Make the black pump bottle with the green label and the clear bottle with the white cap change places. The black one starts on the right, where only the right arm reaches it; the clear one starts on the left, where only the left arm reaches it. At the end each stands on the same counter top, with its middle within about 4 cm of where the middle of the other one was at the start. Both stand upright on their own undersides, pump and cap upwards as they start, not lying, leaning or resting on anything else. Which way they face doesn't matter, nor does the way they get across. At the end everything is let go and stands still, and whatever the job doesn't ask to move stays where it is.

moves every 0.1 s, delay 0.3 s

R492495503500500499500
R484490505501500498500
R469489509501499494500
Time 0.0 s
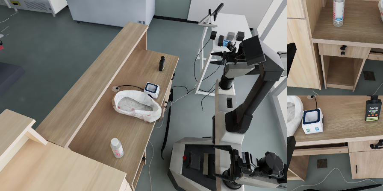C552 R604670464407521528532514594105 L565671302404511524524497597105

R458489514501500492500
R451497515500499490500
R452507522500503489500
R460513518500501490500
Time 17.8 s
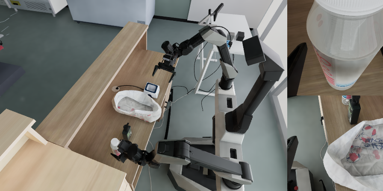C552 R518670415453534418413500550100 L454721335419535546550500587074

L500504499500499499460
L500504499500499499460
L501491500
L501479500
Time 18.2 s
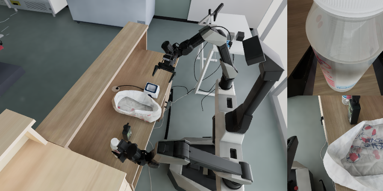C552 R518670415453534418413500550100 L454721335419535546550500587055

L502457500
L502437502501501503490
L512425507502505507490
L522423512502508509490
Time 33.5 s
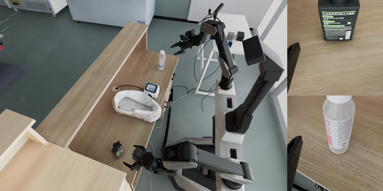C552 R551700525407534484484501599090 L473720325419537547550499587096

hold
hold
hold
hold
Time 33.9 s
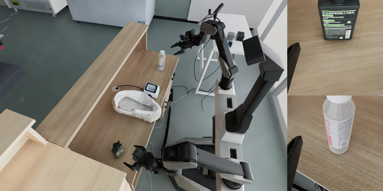C552 R551700525407534484484501599090 L474720324420537546550499587096

hold
hold
hold
hold
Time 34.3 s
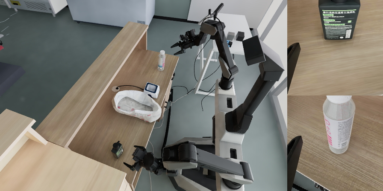C552 R551700525407534484484501599090 L474720324420537546550499587096

hold
hold
hold
hold
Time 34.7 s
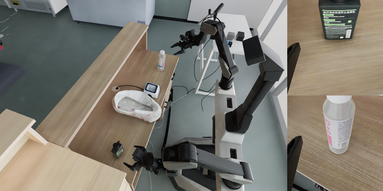C552 R551700525407534484484501599090 L474720324420537546550499587096

done
